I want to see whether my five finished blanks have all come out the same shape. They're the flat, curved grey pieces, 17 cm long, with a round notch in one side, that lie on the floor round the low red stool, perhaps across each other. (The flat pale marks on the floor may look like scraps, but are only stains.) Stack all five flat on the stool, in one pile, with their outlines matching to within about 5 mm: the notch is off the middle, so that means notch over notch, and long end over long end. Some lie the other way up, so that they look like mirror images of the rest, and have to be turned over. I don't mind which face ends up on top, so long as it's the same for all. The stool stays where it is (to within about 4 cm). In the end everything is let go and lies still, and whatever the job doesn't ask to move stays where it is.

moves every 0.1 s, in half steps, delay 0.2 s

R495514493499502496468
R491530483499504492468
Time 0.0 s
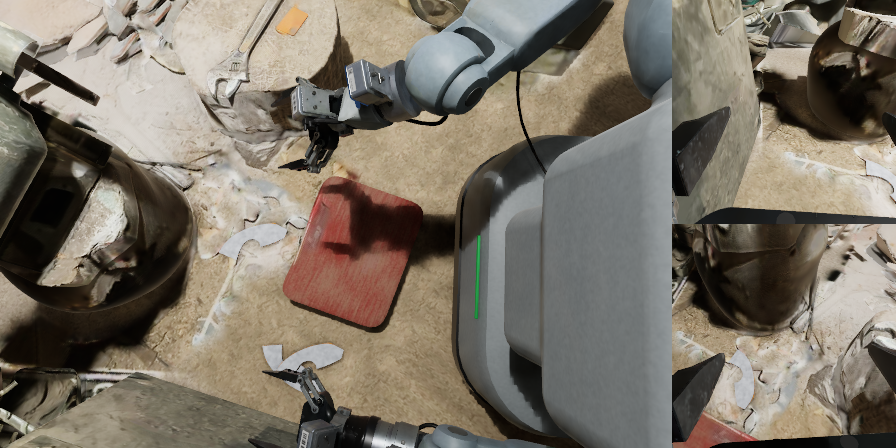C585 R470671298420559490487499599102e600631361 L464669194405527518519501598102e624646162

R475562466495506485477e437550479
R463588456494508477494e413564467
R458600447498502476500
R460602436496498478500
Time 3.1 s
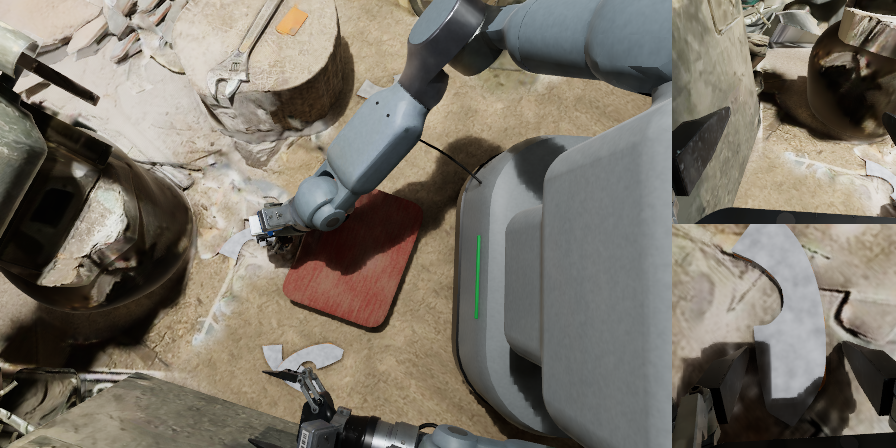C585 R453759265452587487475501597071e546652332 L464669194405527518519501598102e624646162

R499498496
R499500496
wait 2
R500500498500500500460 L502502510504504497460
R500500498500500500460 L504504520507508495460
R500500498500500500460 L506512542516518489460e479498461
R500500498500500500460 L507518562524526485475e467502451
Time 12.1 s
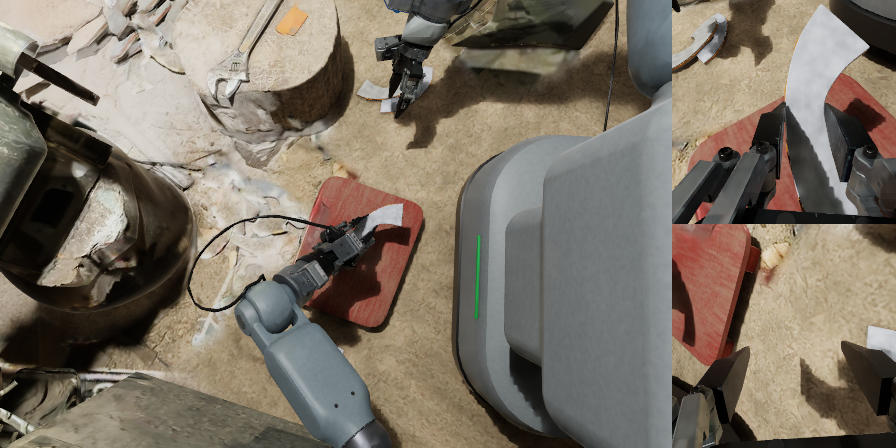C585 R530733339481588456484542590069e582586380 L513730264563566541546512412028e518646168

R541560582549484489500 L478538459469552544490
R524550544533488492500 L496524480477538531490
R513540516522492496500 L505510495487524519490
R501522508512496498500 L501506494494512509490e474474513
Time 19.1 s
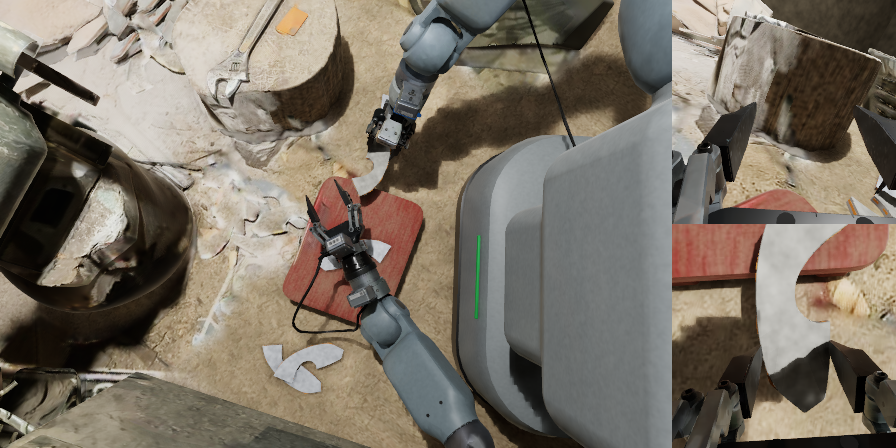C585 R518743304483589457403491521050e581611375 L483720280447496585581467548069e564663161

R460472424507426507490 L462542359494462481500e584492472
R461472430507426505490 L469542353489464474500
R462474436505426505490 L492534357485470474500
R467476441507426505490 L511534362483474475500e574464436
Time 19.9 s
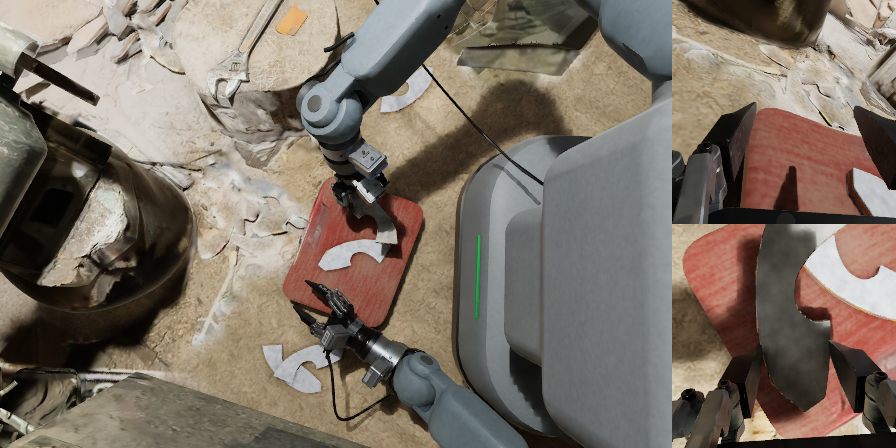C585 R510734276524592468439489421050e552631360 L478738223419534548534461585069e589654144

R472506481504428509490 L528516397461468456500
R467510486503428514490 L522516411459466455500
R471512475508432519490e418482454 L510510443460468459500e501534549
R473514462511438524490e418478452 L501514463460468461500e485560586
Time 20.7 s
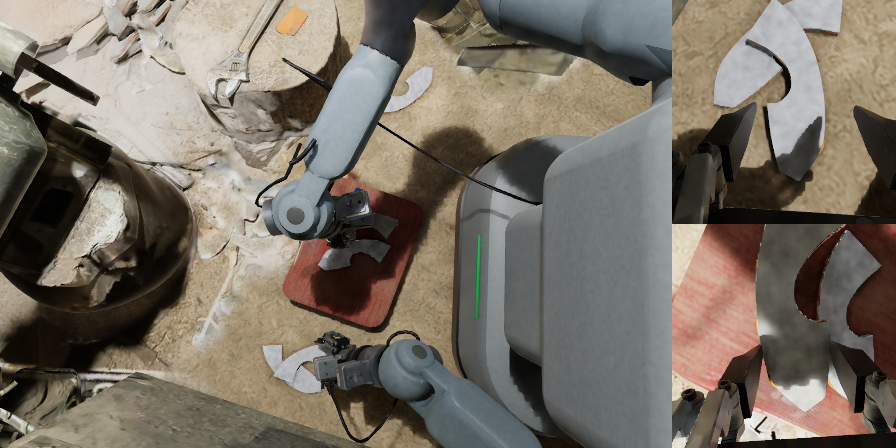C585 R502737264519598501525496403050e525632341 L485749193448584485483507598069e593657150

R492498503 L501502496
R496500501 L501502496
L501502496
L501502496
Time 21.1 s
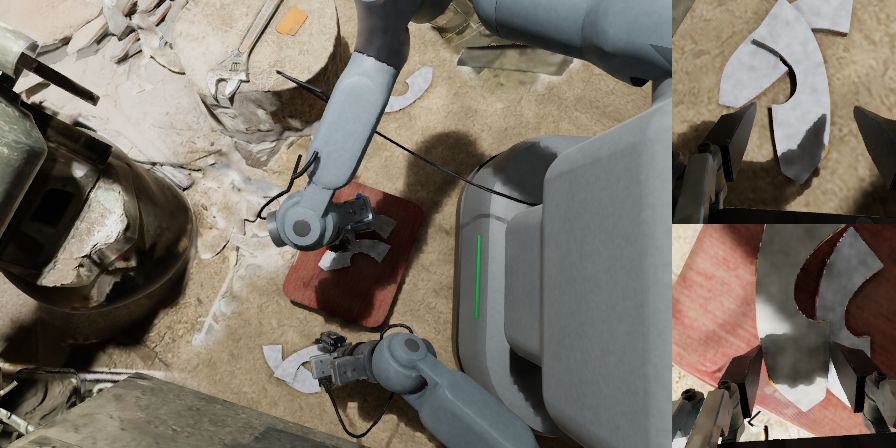C585 R501737264518598502526497404050e521631337 L485749193448584483482508598069e592658153

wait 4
R492504467502498502490 L506520499502494502500
R488510433505494503490 L512538500503490506500
R491522426504494501490e448498426 L516544501503492504500
R491534449504496501490e450488436 L515540503502494500500
R487534486505498503490 L504526501
R496530501 L501518504
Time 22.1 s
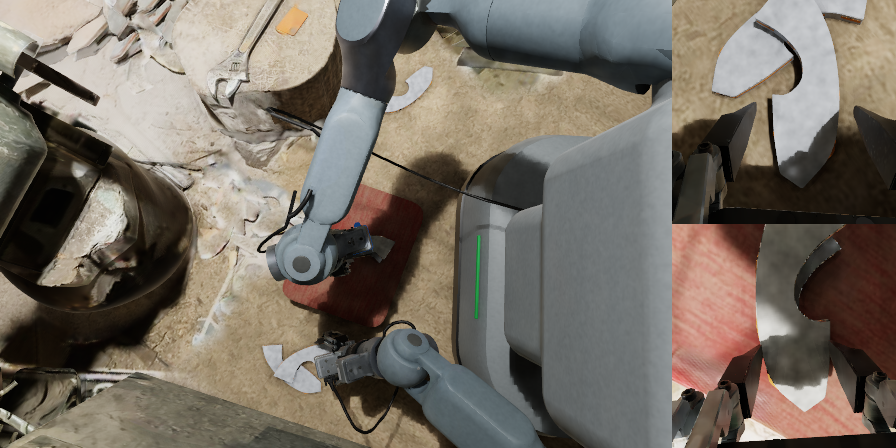C585 R499741251516599505530499404050e516632328 L487757193447583481475506597069e593659155

R501518506e488492492 L496508503
R504508501e486488492 L499504504
L497500505
L497498505
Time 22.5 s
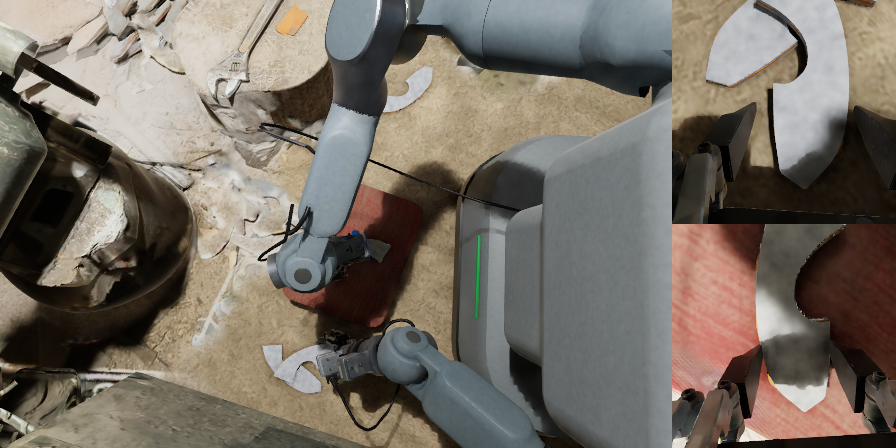C585 R499744251516599505529500404050e513631324 L487759192447583481475506597069e593659156

L497498505
L499498504
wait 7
R500498500500500500514 L500500500500500500460
R500498500500500500514 L500500500500500500460
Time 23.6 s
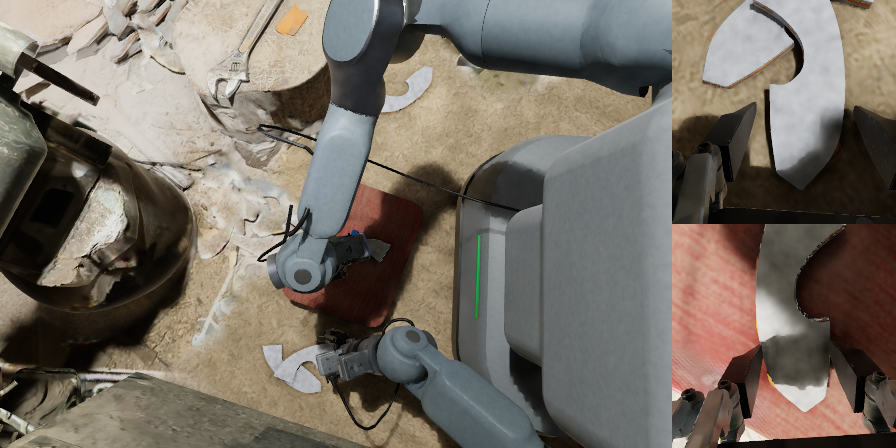C585 R499745251516599505529500404050e512630324 L487758193447583481475506597064e592659156

R500484500500500500512 L500500500500500500460
R500470500e476466504 L500500500500500500460
R502458500494514487500e477454518 L500500500500500500460
R505452507487526476500 L500500500500500500460
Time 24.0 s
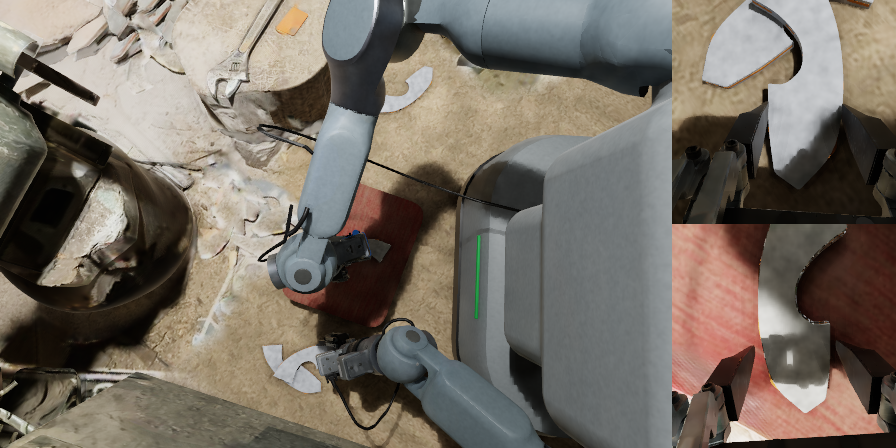C585 R501741251519598504527499404062e512628327 L487758193447583481475506597051e592659156

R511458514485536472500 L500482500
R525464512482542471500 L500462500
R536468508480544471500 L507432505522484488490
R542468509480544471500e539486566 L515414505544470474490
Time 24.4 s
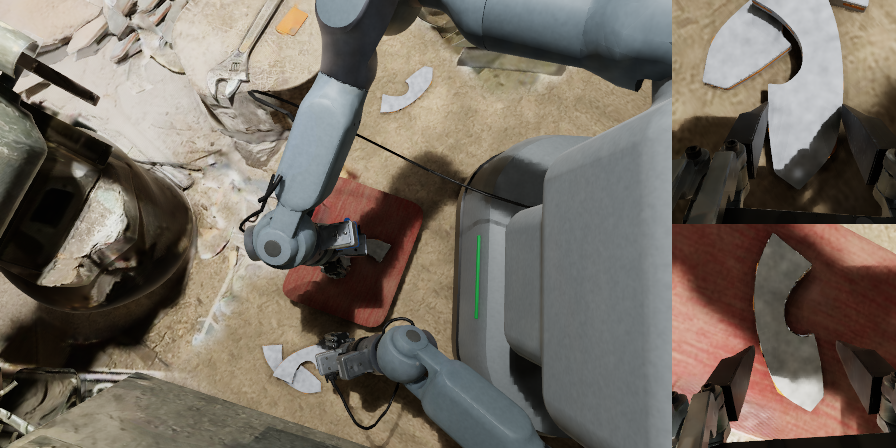C585 R504733252536592488503486401062e513623334 L487755194447583482475505597051e594659157

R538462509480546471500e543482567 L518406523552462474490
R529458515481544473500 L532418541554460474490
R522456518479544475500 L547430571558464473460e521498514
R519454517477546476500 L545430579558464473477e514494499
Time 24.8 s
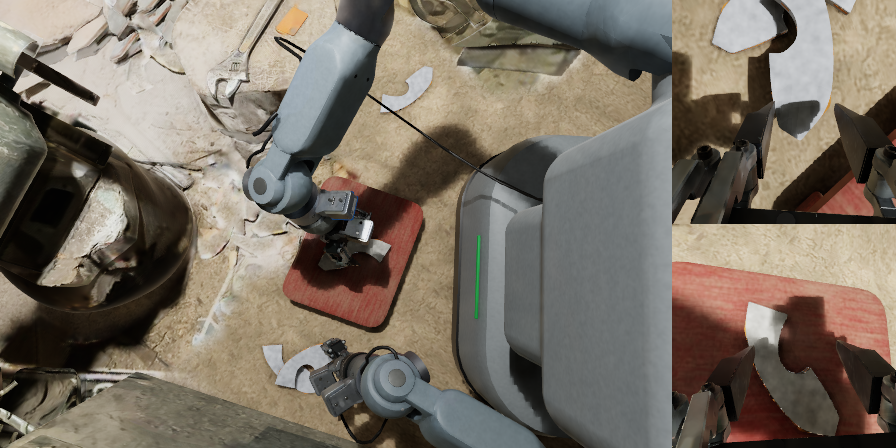C585 R512726254546580462467476409062e522620347 L494740201469595505451480585024e599659159

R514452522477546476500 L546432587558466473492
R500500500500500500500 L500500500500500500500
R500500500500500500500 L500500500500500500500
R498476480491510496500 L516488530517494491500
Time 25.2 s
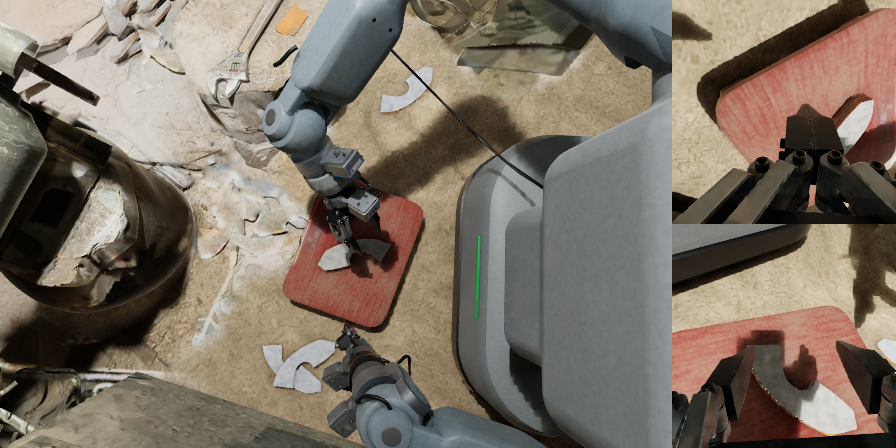C585 R515721259545571445445474421062e531618358 L500730212478594526435466568000e602659163

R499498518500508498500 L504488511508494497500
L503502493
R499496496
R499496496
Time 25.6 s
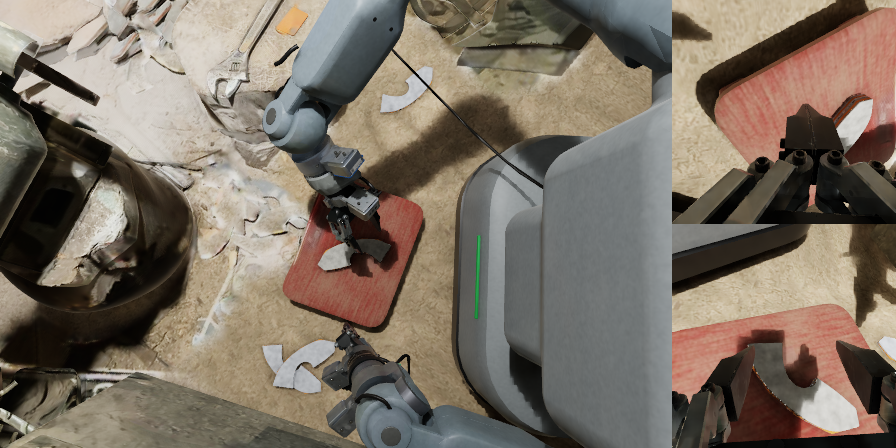C585 R514719257544567441441472424062e532618358 L502729216481593532432464564000e602659164

R499498496
R499498496 L491508485492500501540
R499496496 L483512475482502501540
R500496498 L465528454464504505540e444506461
R500496498 L447540434449508511540e430508460
R499496496 L442544425442514517530
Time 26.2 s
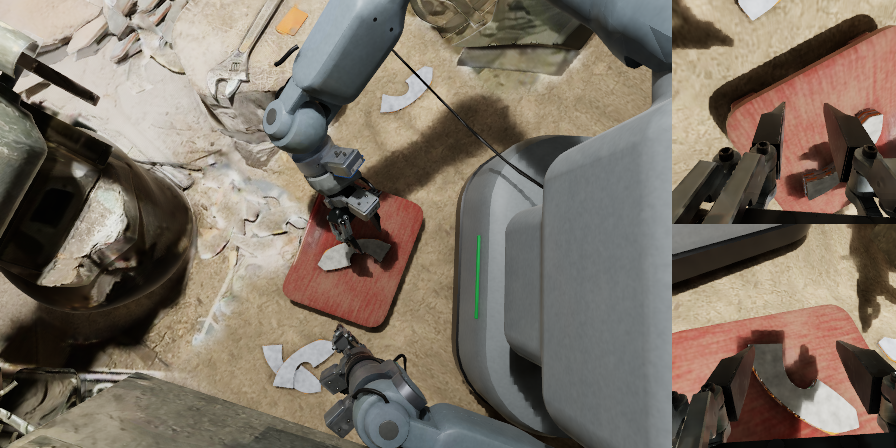C585 R515719257544567441441472424062e532618358 L498732210479596519432472568040e598660163

R498498498 L441542434445516520518
R498498498 L447544445447518524505
L454548458452518525500
R498498498 L480544481466516516500
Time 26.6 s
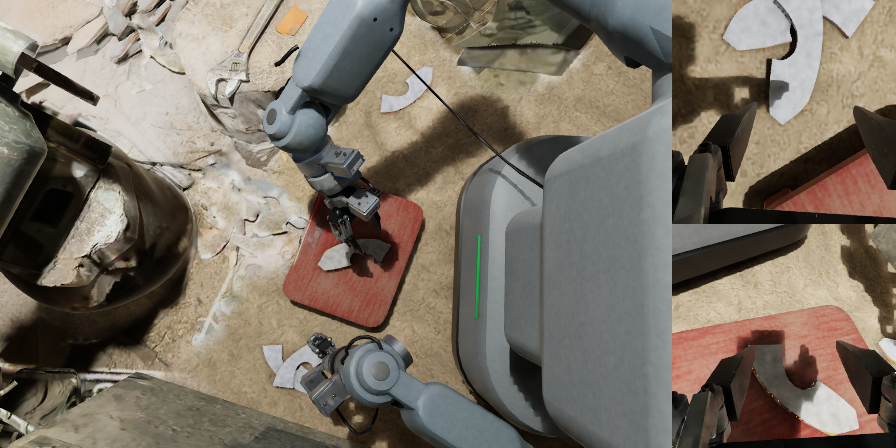C585 R515719257544567440441472424062e532618358 L483740194460589478444495582069e587662159

R498498498 L497540494477512510500
R500498498 L500522500489506504500
L503510504
hold
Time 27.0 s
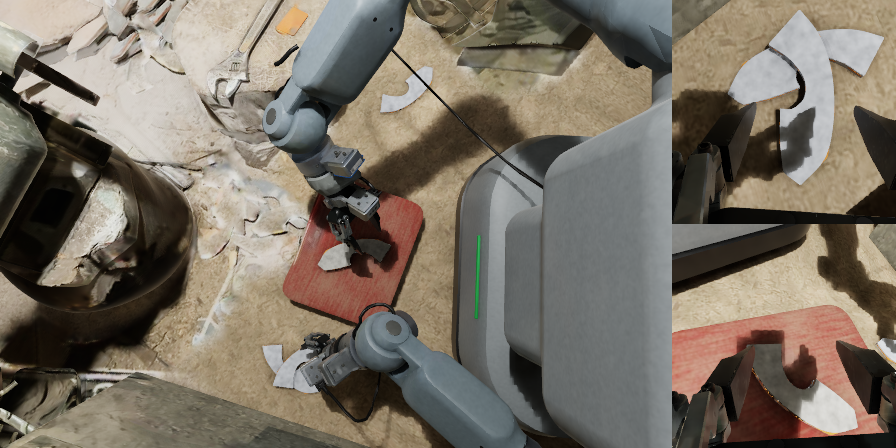C585 R514718257544567440441471424062e532618358 L482747192453583469449503586069e585662159

hold
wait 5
L505524505500502502500
L508548513
L512554508500504500500
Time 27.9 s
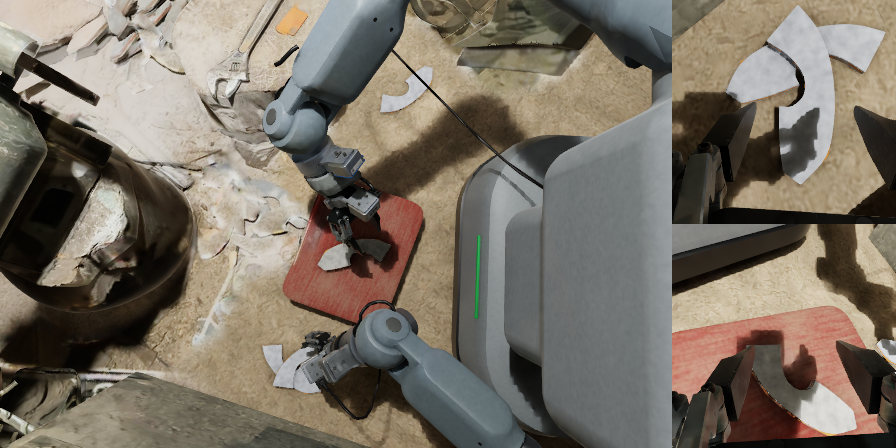C585 R515718257544567440441471424062e532618358 L482749193452582470450503586069e584662160

L505546503
L499532496
L500522498
L500510500
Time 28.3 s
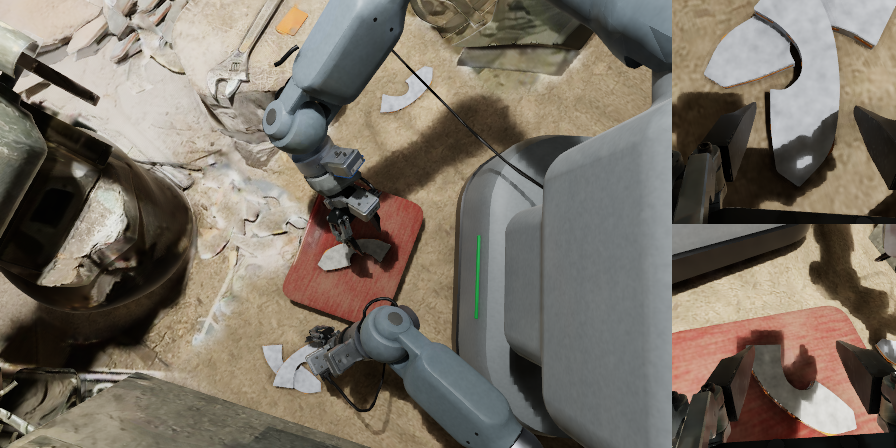C585 R515718257544567440441471424062e532618358 L483757194452582470451503587069e584663161

hold
Le493500493
Le493498493
L499500496
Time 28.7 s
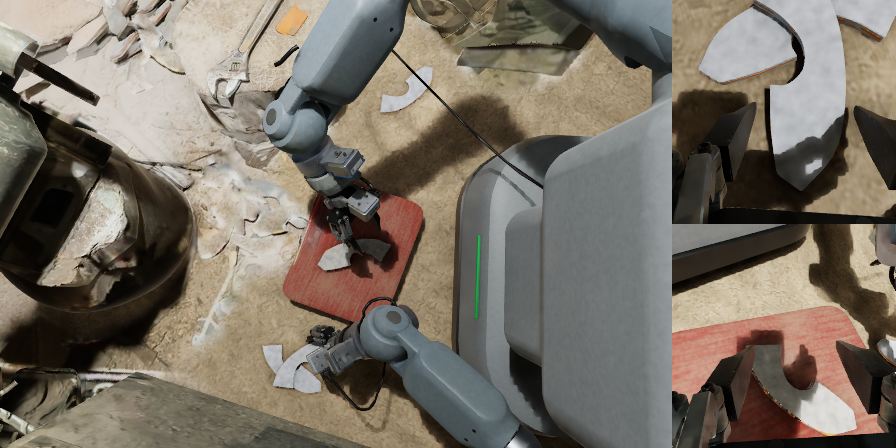C585 R515718257544567440441471424062e532618358 L483758195452582471451502587069e583663161

L499500494
L499500494
hold
hold
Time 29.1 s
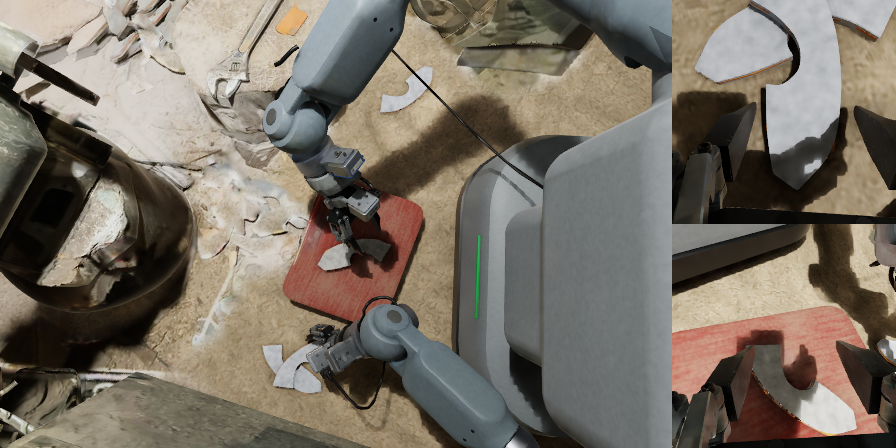C585 R515718257544567440441471424062e532618358 L483758194451582471451502587069e583663161

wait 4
R498496502497504496485 L500500500500500500460
R499492504495508495485 L500500500500500500460
R498484509492516491489 L500500500500500500460
R500476510490524488500 L500500500500500500460
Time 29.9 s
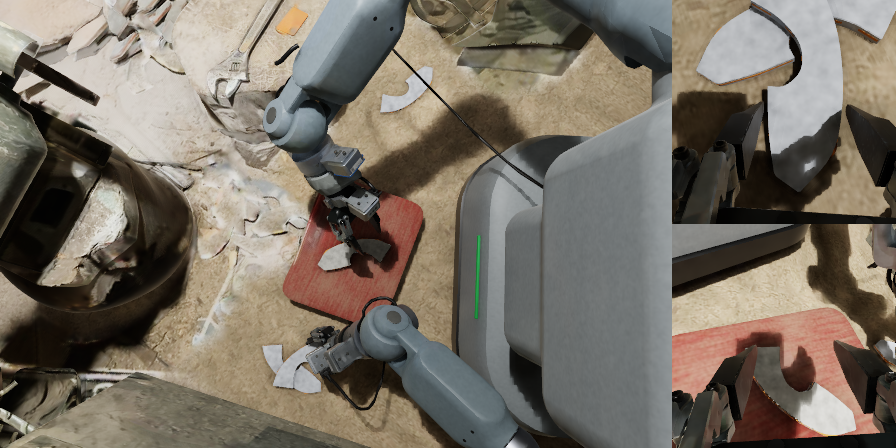C585 R514717257543564437437471428050e534617360 L483758194451582470451503587051e583663161

R502474512489528486500 L500500500500500500460
R506470509487528486500 L500500500500500500460
R503468514487528486500 L500482500e493496485
R500466522487528486500 L500462500e496494478
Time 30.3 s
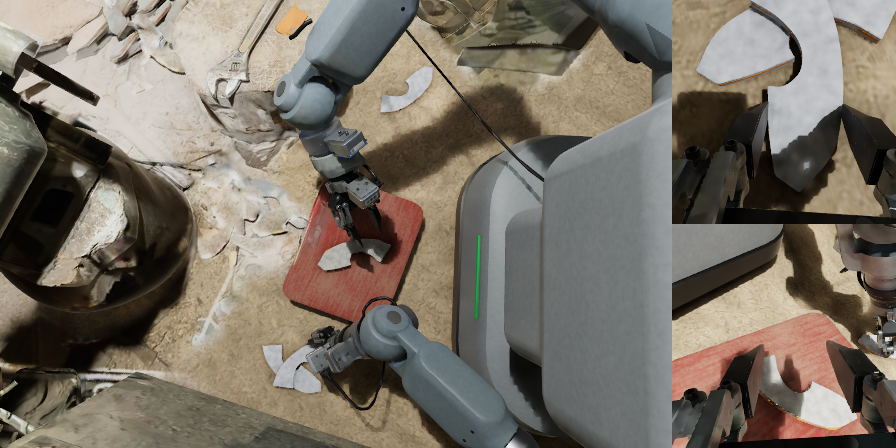C585 R514711259535555424421473445048e541615365 L483758194452582470451503587051e582662159

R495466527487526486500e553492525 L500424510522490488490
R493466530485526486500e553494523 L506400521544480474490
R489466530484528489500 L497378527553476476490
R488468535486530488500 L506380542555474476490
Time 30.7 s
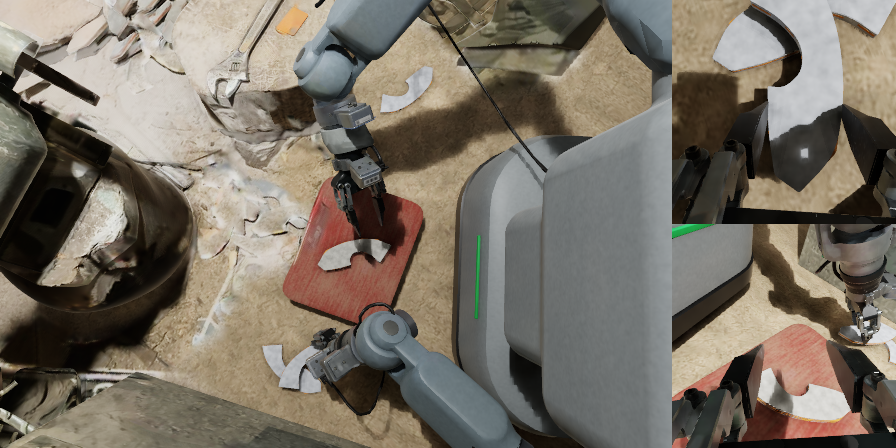C585 R513703264523543413410476465048e551612370 L486744197467593484443494582044e583662158

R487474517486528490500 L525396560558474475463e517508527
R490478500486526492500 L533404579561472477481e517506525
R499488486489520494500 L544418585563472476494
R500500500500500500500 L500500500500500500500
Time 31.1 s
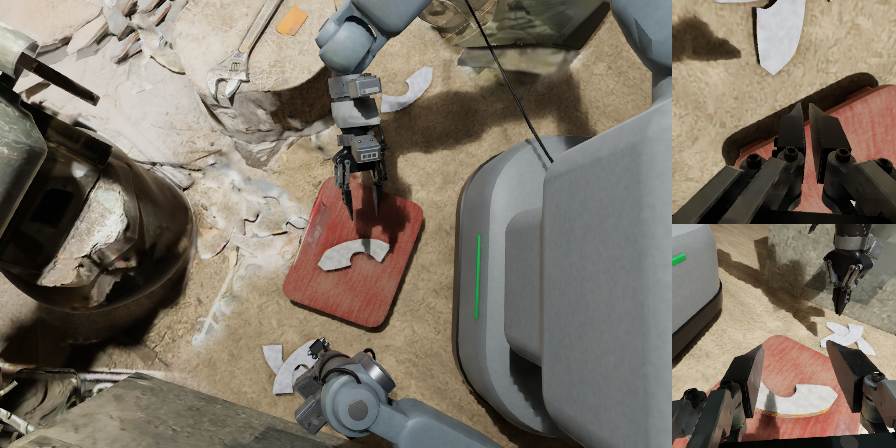C585 R509698267508534406404479484048e557610373 L492726209485597518428477565000e585662159

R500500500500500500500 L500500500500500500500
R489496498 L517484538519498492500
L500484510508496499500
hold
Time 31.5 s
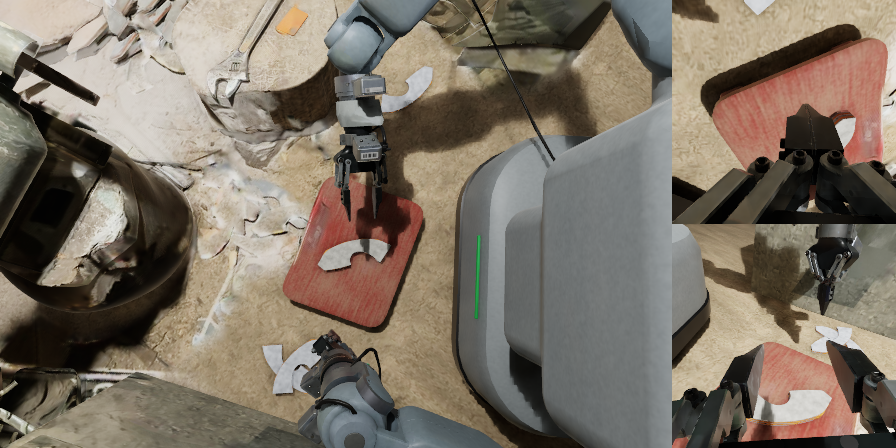C585 R509698267505533406403480488048e558610373 L494722215488595529424472559000e586662160

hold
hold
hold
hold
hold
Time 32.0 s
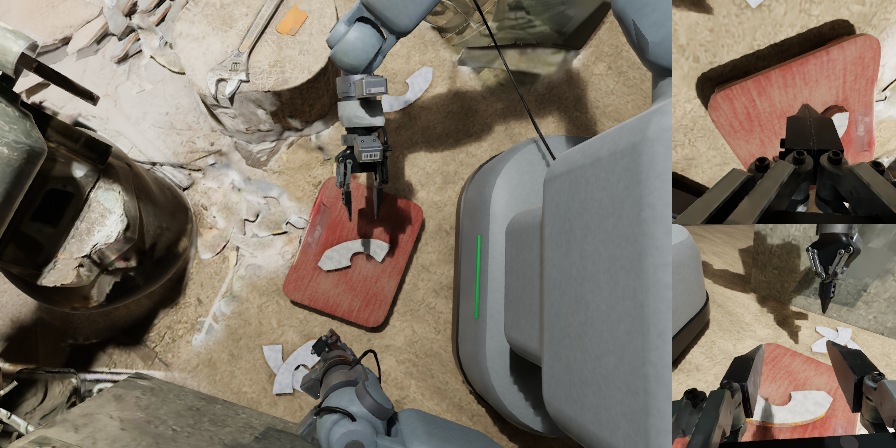C585 R509698267505533406403480488048e558610373 L494722214488595529424473559000e586663161

hold
L492508489492498499540
L482516481482494501540
L462542460464494505534e445500478
L453566444450494505514e427500477
L435562424443500508500
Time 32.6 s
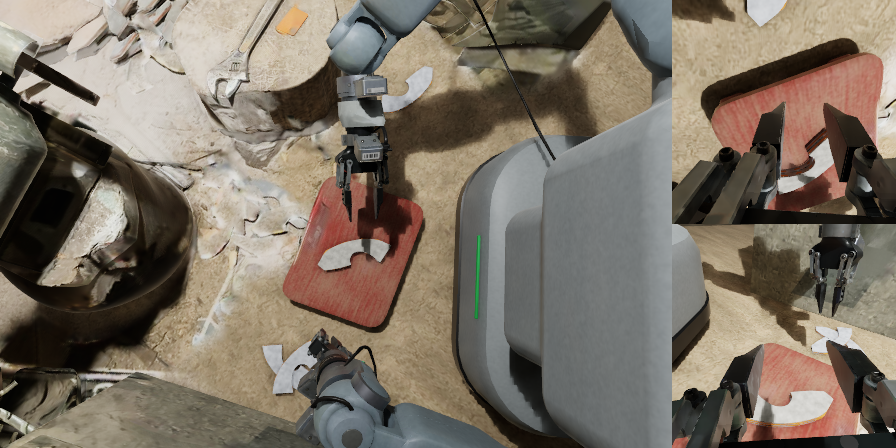C585 R509698267505533406403480488048e558610373 L489727208485598509421483559039e579663161

L427548424445502512500
L424550430455504512500
L432560439463506511500
L462556460479502506500
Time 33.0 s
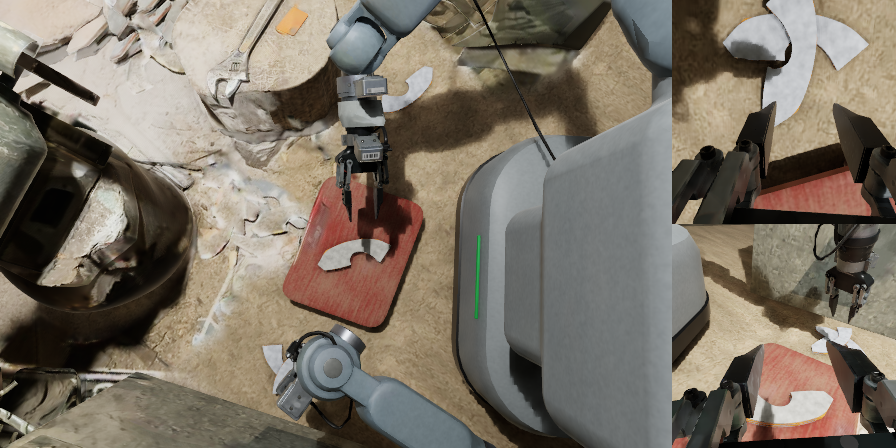C585 R509698267505533406403480488048e558610373 L475736194477595477423496563041e569664161

L491550485492500499500
L499528496
L500510498
hold
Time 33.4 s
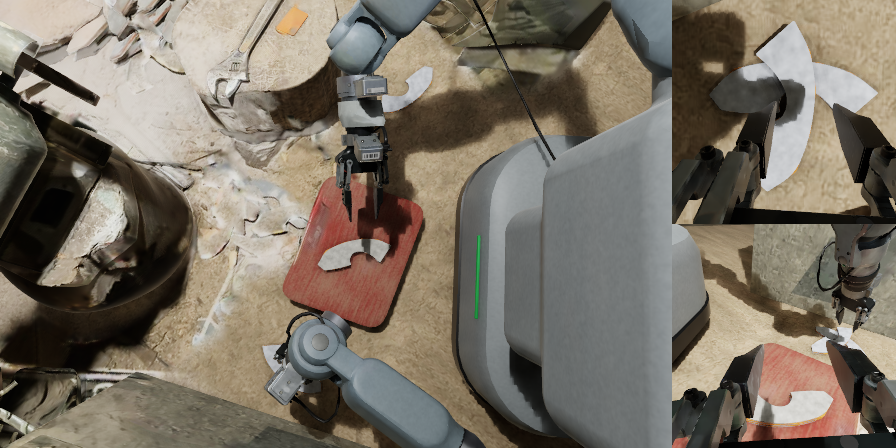C585 R509698267505533406403480488048e558610373 L471745189475591468423501564041e564664163

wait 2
L495526497498502500500
L495552497
L503554493497502496500
L503544493
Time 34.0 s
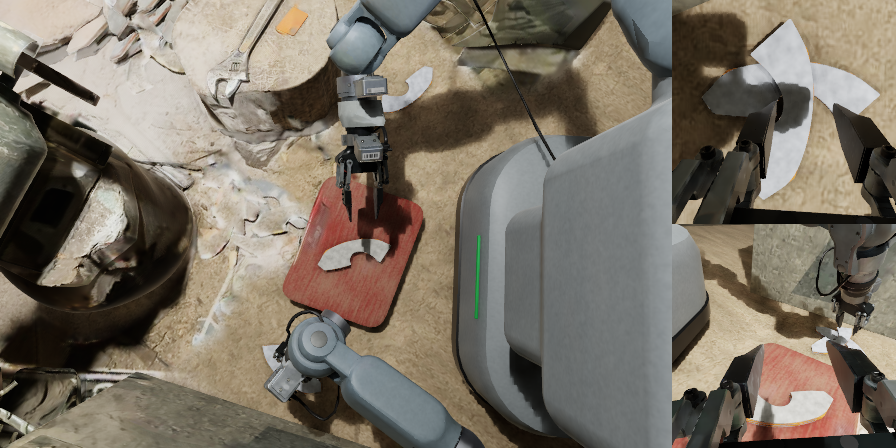C585 R509698267505533406403480488048e558610373 L469750189474591468424500565041e563664164

L497532496
L500524498
L500512498
L500504498
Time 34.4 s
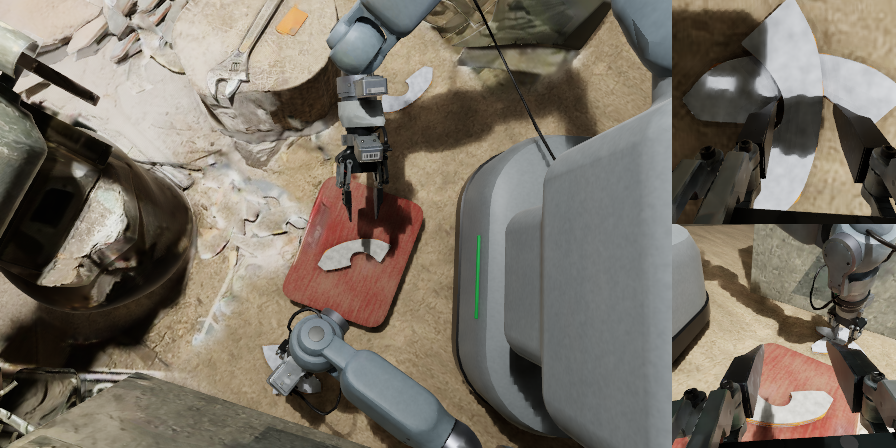C585 R509698267505533406403480488048e558610373 L470757188475591468424502565041e562664166

hold
hold
L500500500500500500460
L500500500500500500460
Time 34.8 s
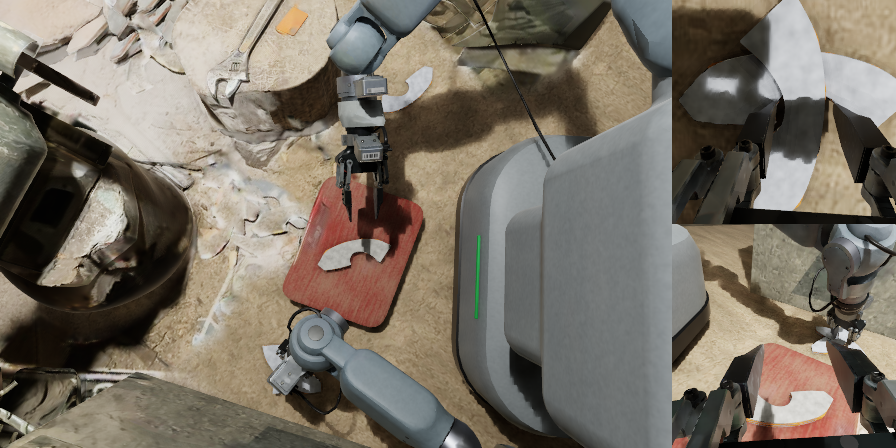C585 R509698267505533406403480488048e558610373 L470758188475591468424502565041e562664166

L500500500500500500471
L500500500500500500473
L500500500500500500473
L500500500500500500473
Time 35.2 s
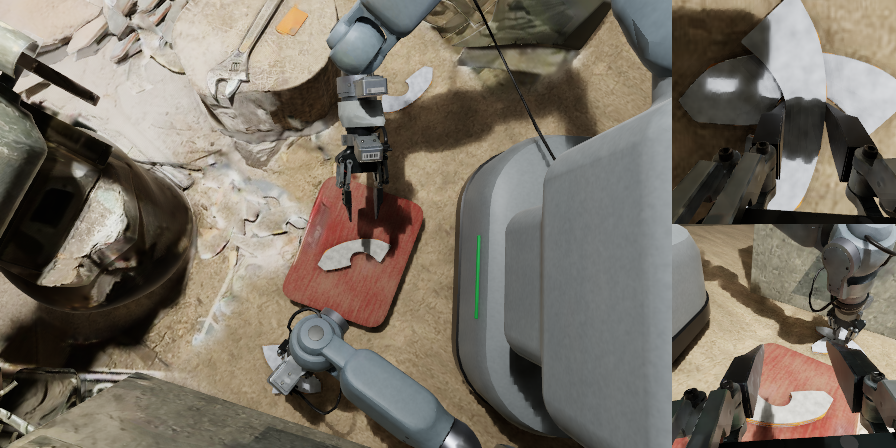C585 R509698267505533406403480488048e558609374 L470758188475591468424502565028e562664166

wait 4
R498492500502500498522
R494484501502500498522
R488466500503500495515 L500480500
R484452499504500491500 L500460500500500502490
R479438496504498489500 L489426508515508528490
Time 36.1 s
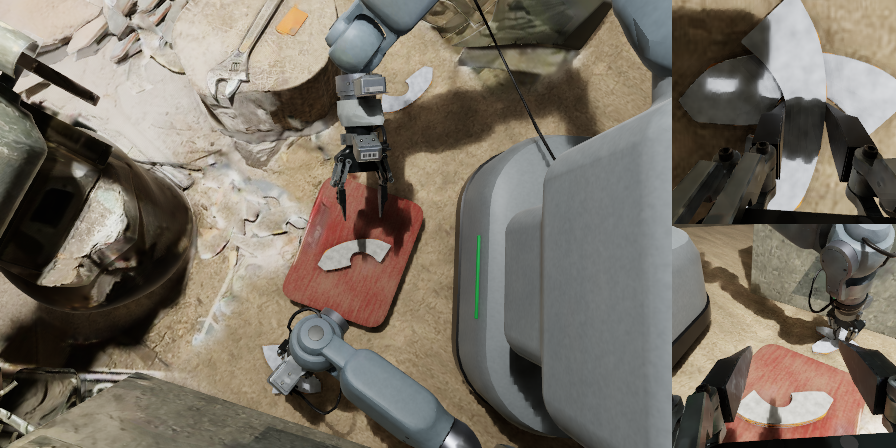C585 R509695267506534406402484488069e559608374 L470757189475591467424503565028e564664163

R481438495504498489500e509484506 L482404511529514550490
R479436494502498489500e509490504 L480402526533520559490
R480436493502498487500 L466404549534522565490
R480438491502496487500 L481406562532524563490
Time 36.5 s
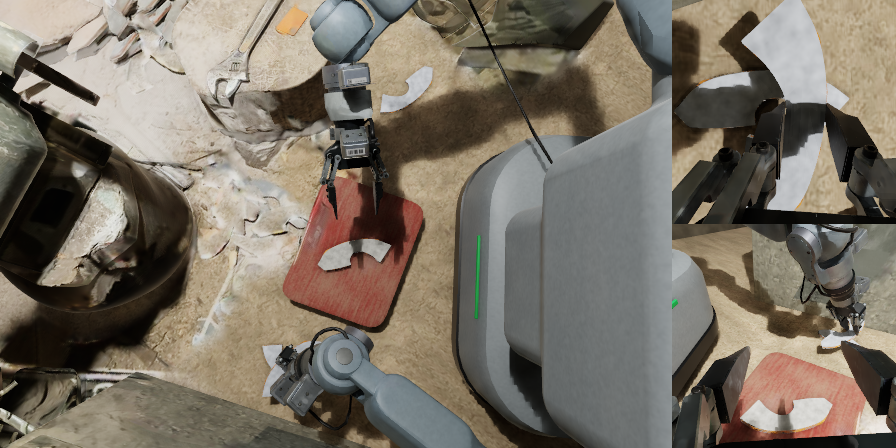C585 R505684266510536407401494487069e559604376 L464739192446583486435469569028e576660153

R480438489502496487500 L497410564528526562490
R484450477499494486500 L517410568523526561490
R489460463497492486500 L530412566521526559490
R496482466498494490500 L543416567518530556490
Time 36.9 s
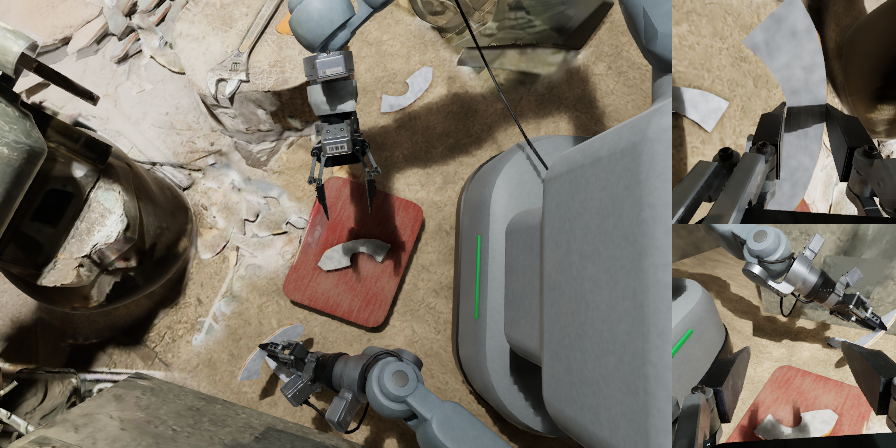C585 R502671263518535408402507483069e557603375 L461715209411541518480427565028e593653143

R498498478501498494500 L546418563514530556490e539494511
R500502490 L552414562515530558490e531504525
L559414558515530558490
L569416556511532559490
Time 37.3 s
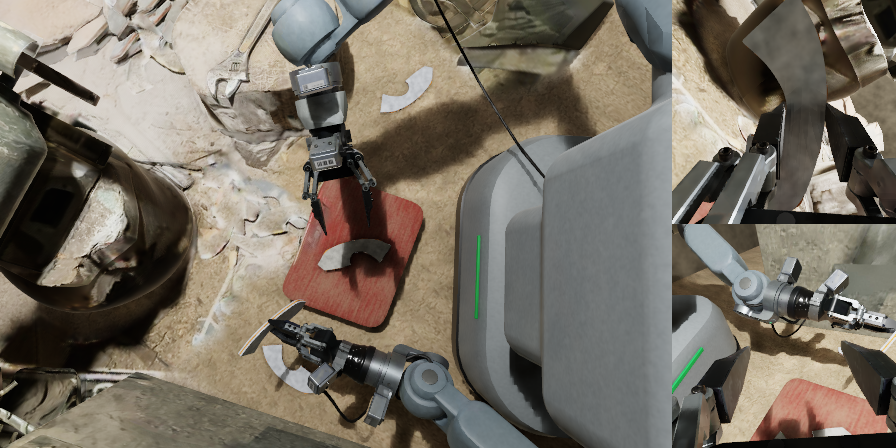C585 R502670259521534408402511482069e554605374 L469696223408501540523420556028e599651144

L578418559509536559490e499522539
L594426556507536558490e504522546
L601432542506534556490
L591438544504536554490
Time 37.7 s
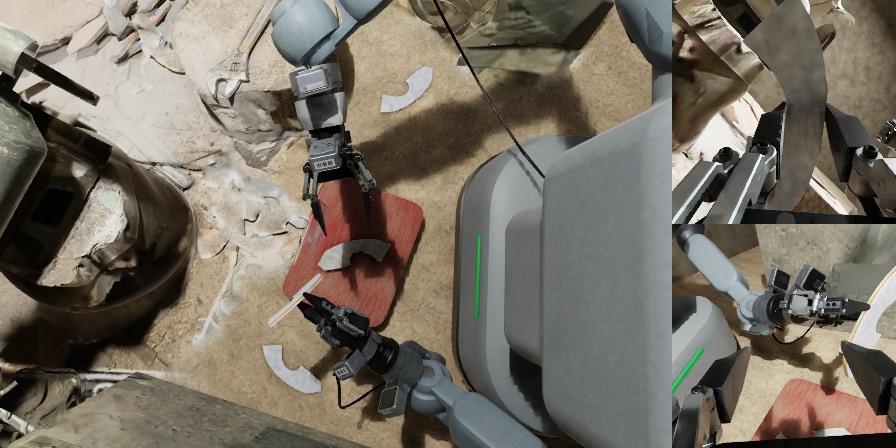C585 R502670259521534408402511482069e554605374 L487677236431459560569438537028e598655150

L578436551504538556490e457528534
L548450542502528542490e466526535
L516468523500516524490
L505484507500508510490
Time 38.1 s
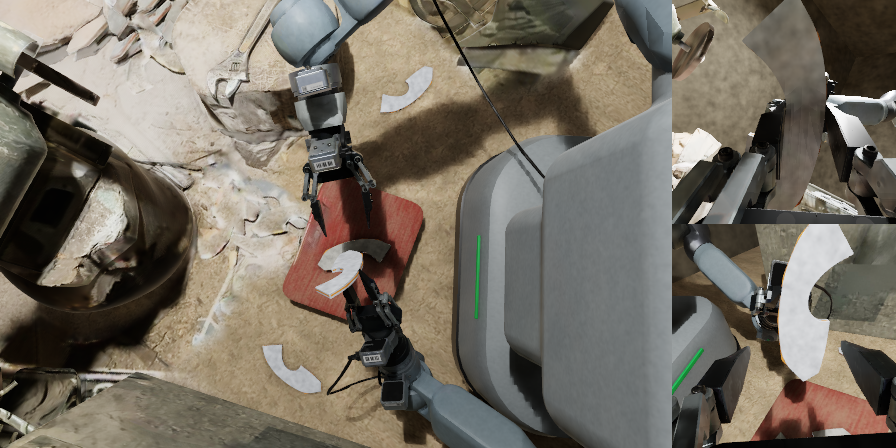C585 R502670259521534408402511482069e553605374 L505665246468438572594468514028e593659155

L500494500
hold
hold
hold
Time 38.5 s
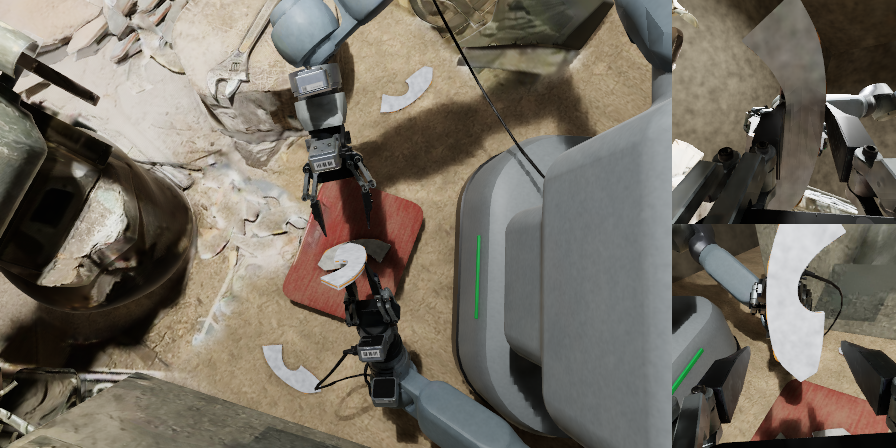C585 R502670259521534408402511482069e553605373 L505663247473437573596473511028e591660156

R504510475
R507518450
R516518452
R512514467
R506508487
R505502495
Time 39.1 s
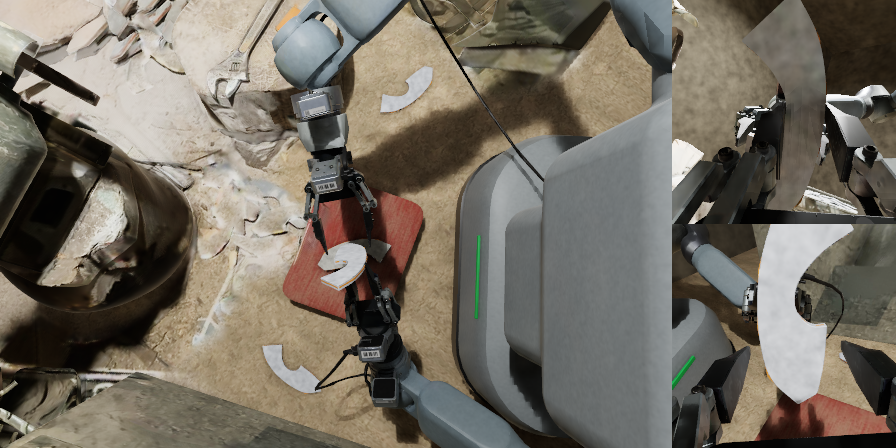C585 R502673250521534408402510482069e550608372 L505663247473437573595472511028e591660156

R502504502
R502504502
R502502502
R502502502
R502502502
R502504502
R502502502
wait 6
R502502502502500500460
R502502502502500500460
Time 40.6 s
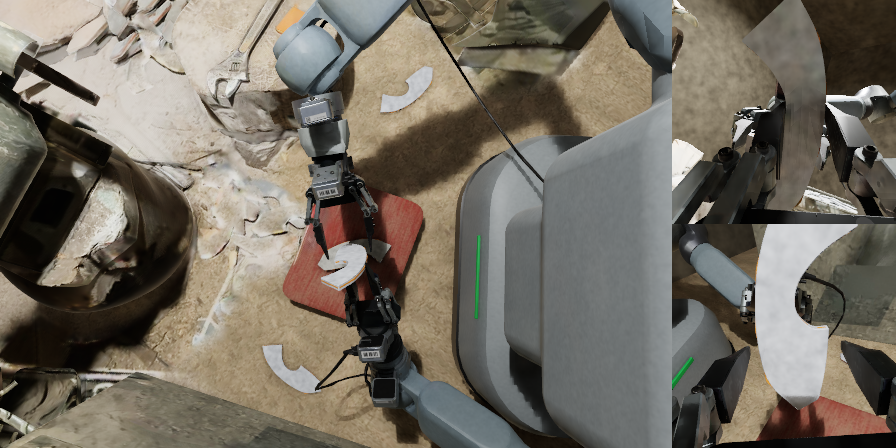C585 R502673250521534408402511482069e550608371 L505663247473437573595472511028e591660156

R500500500500500500460
R498500500500500500460
R498500500500500500460
R498500500500500500460
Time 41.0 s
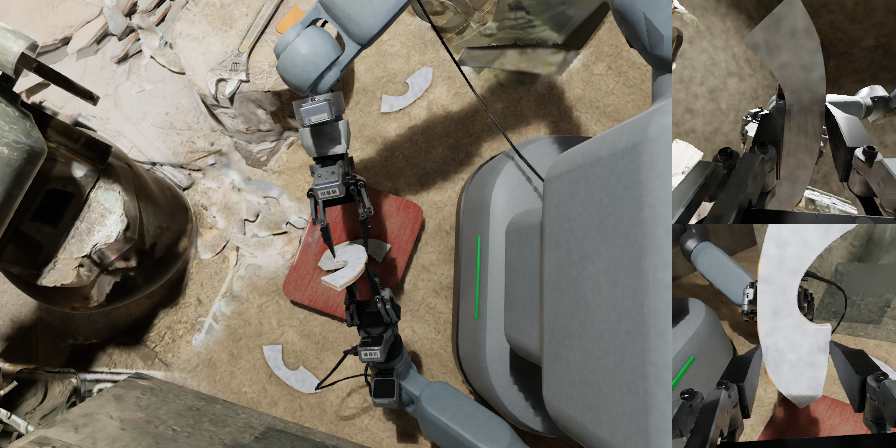C585 R503673250521535409402511482051e550608372 L505663247473437573595472511028e591660156

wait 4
L500500500500500500524
L500500500500500500524
R496496511 L503506483500500500521
R495490519 L506514468500500500507
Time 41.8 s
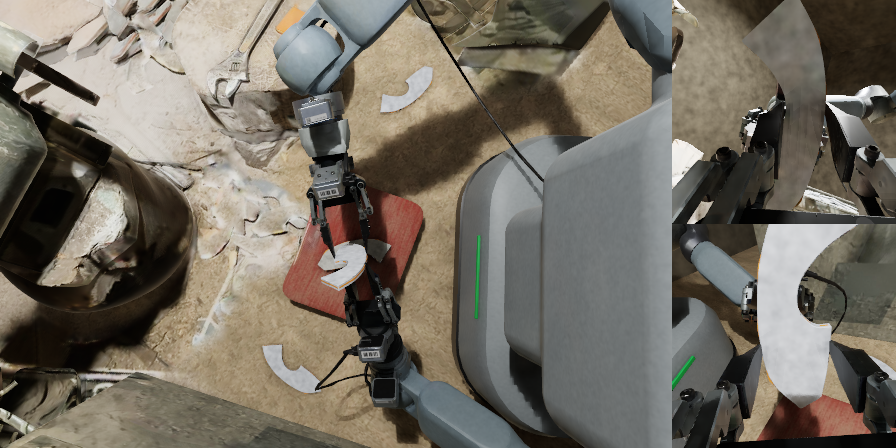C585 R503673250521535409402511481051e550608372 L505663246474437573596473511047e591659155

R487490541501494506490 L486532435501490482500
R484492558502488512490 L466542413505482460500
R481508542506480521490 L447544420504486442500e557466465
R489520518507472529490 L430536440502494433500e546460453
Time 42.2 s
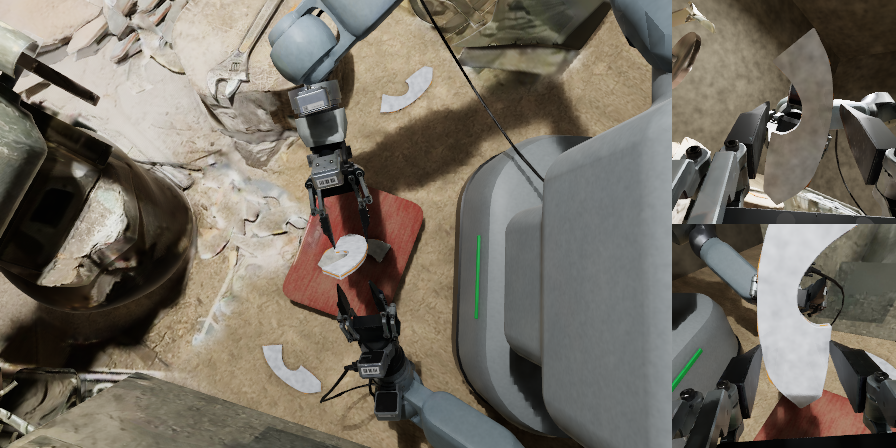C585 R502672257525536410403508476051e549607372 L502667235461440569590460516051e595657152

R497518494504468532490 L419520448500492433500
R498518488502470532490 L418514454496490434500
R503518483500472533490 L429512458493486438500
R507520480500470535490 L433510457490480443500
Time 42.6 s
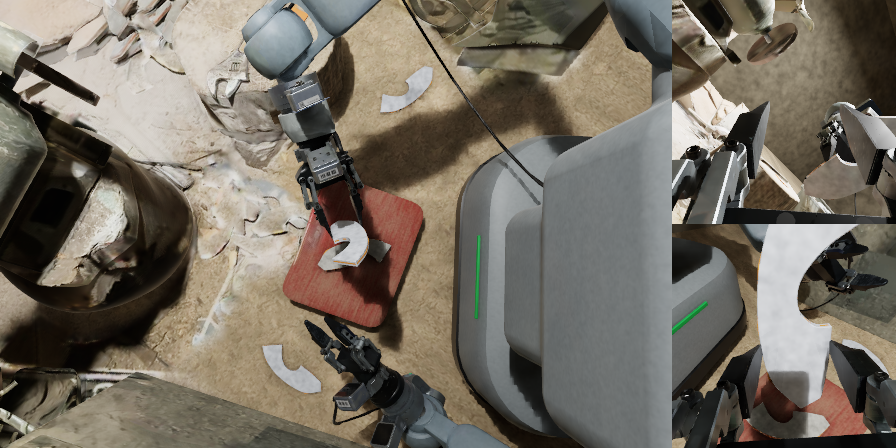C585 R502678259535548419412486454051e544608369 L482677221428474564551417524051e604647141

R508522478502470534490 L444512459490476447500
R507520474502470534490 L450510462491474451500
R507524474502470534490 L457516463492472455500e522496510
R507530474502470534490 L459516465490472457500e513512524
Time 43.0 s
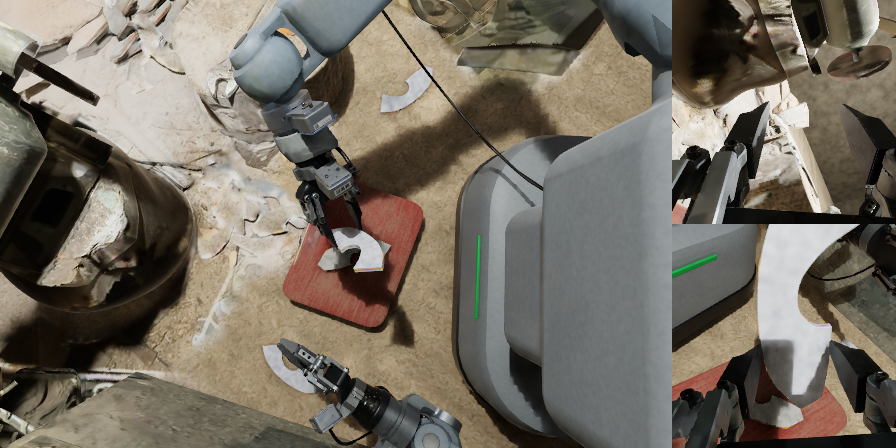C585 R503683256538558428428470438051e539610366 L471682213415508552513407535051e608641136

R509538474504470532490 L463522464492468459500
R513542471506470531490 L463518466493466461500
R515552469508470531490 L466524468495464462500
R517558468509468529490 L466524472497464464500
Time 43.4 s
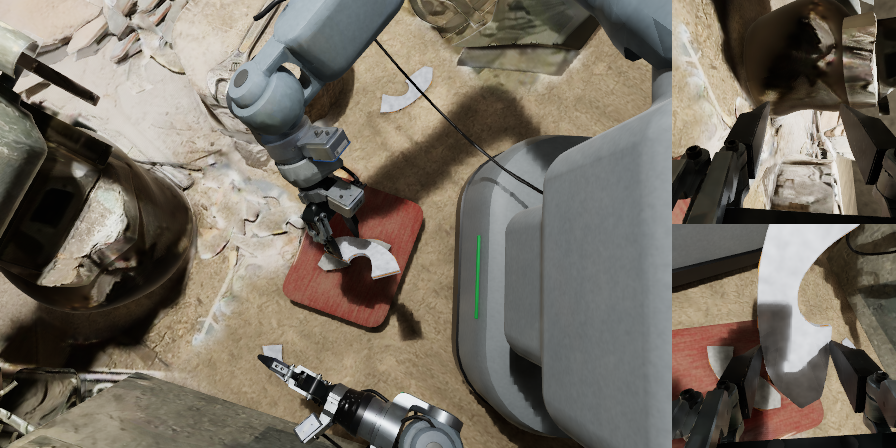C585 R503692252536571439452458423051e534614362 L465690204414541529473413541051e608645141

R517566468515468526490 L471538473497460460500
R515570469517470525490e469540451 L470542471497456460500
R515572471520470523490e468540445 L473554474501452459500
R515572473522470520490 L475566472502448457500
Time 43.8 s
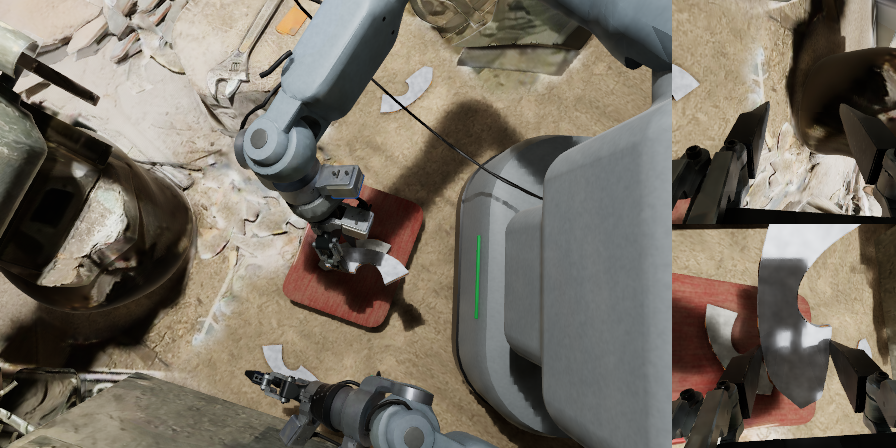C585 R504706247531584456480461410051e528620353 L460699196426567502437429530051e596656154

R507568474522470520490 L476582470508446456500
R502566479524470520490 L475594466512446457500e379524559
R501562482524470522490 L485612462515446459500e388510545
R500556480524470522490e452506425 L492622467519446458500
